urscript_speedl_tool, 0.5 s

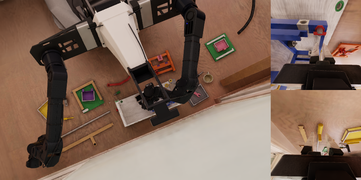R -482 1437 -97, 21 97 13, -47 -1 88, 33. L 117 1436 194, 22 97 9, -38 0 92, 8. Camera 1494, 0 99 15, 100 0 0

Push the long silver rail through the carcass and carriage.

speedl(in_tool([0.000, 0.000, 0.000, 0.00, 0.00, 0.00]), a=5) # right
rq_move(170) # right
speedl(in_tool([0.001, -0.001, 0.001, 0.00, 0.00, 0.00]), a=5) # left
rq_move(255) # left
